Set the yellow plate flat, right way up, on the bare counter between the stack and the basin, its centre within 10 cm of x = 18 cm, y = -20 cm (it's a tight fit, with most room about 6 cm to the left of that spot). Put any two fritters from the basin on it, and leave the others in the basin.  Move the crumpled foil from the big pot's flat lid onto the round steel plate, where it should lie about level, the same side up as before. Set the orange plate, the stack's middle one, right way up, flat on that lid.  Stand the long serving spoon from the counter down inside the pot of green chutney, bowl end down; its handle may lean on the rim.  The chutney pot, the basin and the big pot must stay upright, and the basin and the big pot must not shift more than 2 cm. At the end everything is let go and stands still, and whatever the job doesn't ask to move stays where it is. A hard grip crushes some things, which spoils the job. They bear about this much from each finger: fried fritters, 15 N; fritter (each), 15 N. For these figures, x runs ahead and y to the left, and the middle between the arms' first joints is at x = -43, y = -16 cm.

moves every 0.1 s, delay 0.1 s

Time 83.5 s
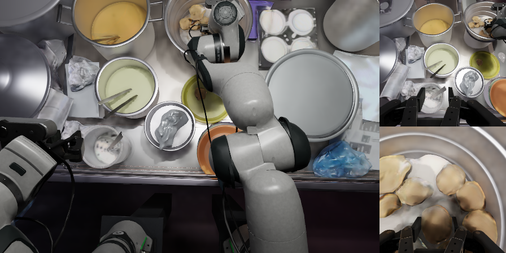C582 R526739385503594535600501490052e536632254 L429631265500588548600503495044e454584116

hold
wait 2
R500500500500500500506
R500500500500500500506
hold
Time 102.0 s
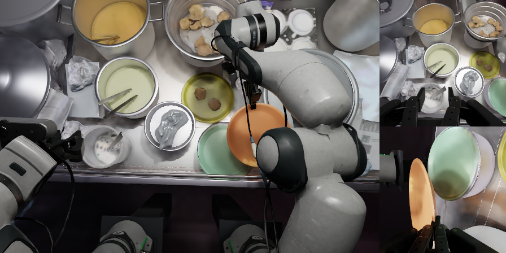C582 R559718299521560423486580558003e557616253 L429631265500588548600503495044e454584116

R520488516502481500498
R519490516502480500498
R521492514501480500498
R522494513501481500498
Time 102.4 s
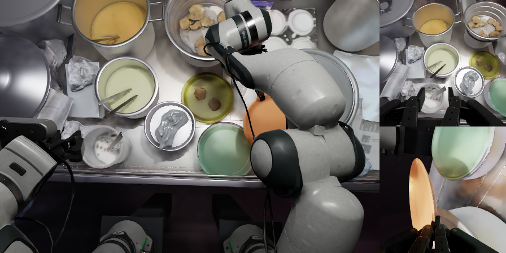C582 R567713306542562433469579553003e554612251 L429631265500588548600503495044e454584116

R523495512501481500498
R523495511501481501498
R523497510501481501498
R524498509501481502498
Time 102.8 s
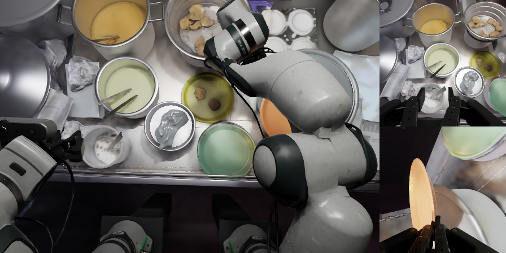C582 R576712312558563448454577544003e555604249 L429631265500588548600503495044e454584116

R526498508501480501498
R525498508501480501498
R524501508501481501498
R524505508500481502498
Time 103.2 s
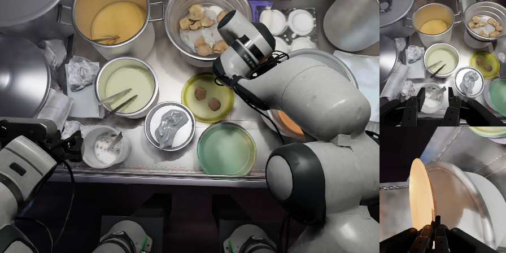C582 R588712317569566470441576528003e559596244 L429631265500588548600503495044e454584116

R526513507499481502498
R524518506499482502498
R515513503500489501498
R505512501500496500498
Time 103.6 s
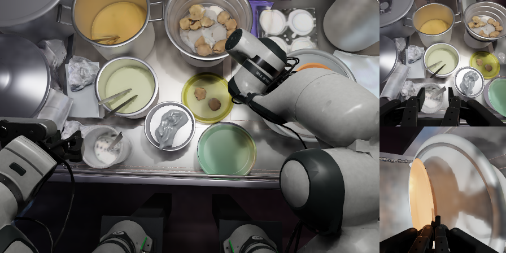C582 R595718319572567484434574515003e561593242 L429631265500588548600503495044e454584116

R499512501
R498516502500499499498
R500515502
R499512500
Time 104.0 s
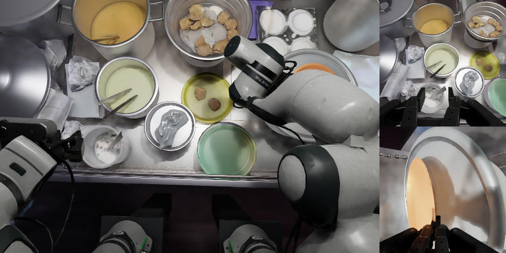C582 R595723319573566484435575514003e561596243 L429631265500588548600503495044e454584116

R499512501
R498512500
R499511500
R499508500
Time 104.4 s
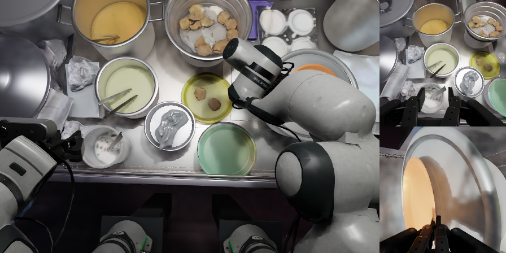C582 R594726319574566485435575513004e561597245 L429631265500588548600503495044e454584116

R499506500
R500504500
R497504501500500501516
R494503501500500501516
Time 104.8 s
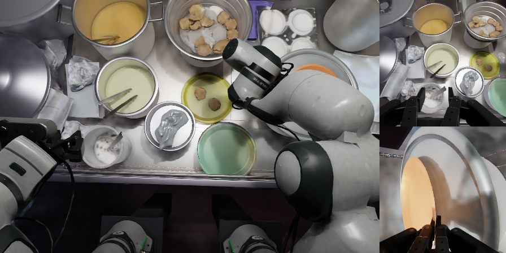C582 R594727320573567485435574514010e561598245 L429631265500588548600503495044e454584116

R494502501500500501515
R498497500500500499505
R501497499
R501498499
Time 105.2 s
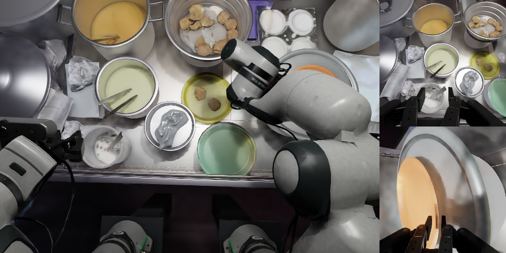C582 R593727320573567485435574514021e561598245 L429631265500588548600503495044e454584116

R501498499
R501498500
R501498500
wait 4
R496496500
R492492501
R483484503
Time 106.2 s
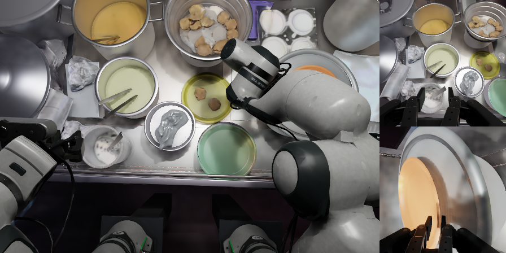C582 R592726320573567485435575514021e559597245 L429631265500588548600503495044e454584116

R477479504
R477467504499500500540
R482460503499500500540
R488452502500501501540
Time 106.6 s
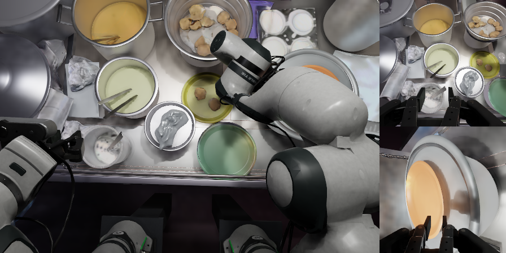C582 R582710322573566485435575513039e555590241 L429631265500588548600503495044e454584116

R490451501500501501540
R494472499500500501540
R497494499500500500536
R502509499500500500526
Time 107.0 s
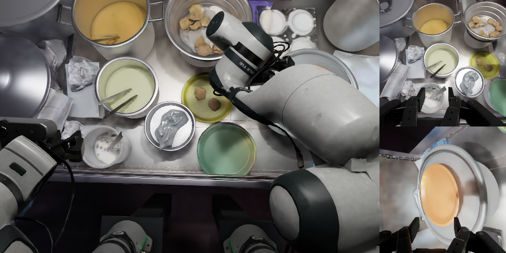C582 R580699322573567485434574514073e554585237 L429631265500588548600503495044e454584116

R502504502500500500517
R500498502500500500507
hold
hold
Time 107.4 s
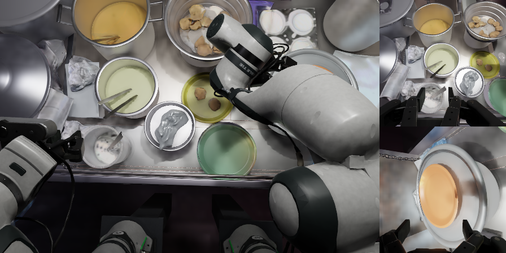C582 R580700322573567485435575513089e554585237 L429631265500588548600503495044e454584116

hold
hold
hold
hold
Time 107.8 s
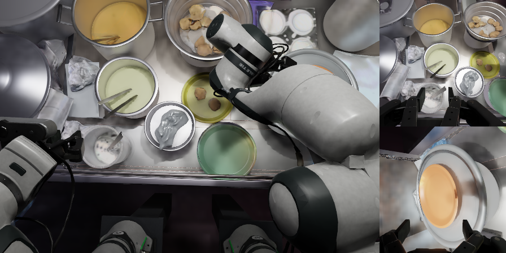C582 R580700322573567485435575513089e554585237 L429631265500588548600503495044e454584116

hold
hold
hold
hold
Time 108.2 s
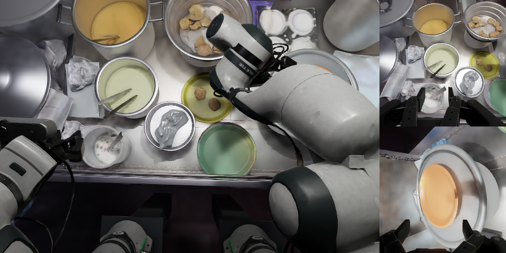C582 R580700322573567485435575514089e554586237 L429631265500588548600503495044e454584116

hold
hold
hold
hold
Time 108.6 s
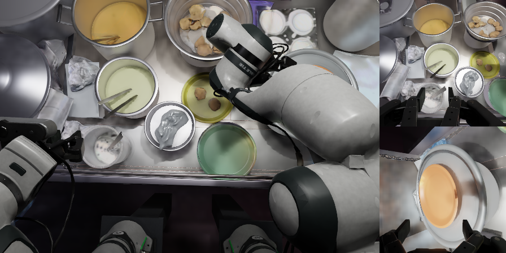C582 R580700322573567485435574514089e554586237 L429631265500588548600503495044e454584116

done
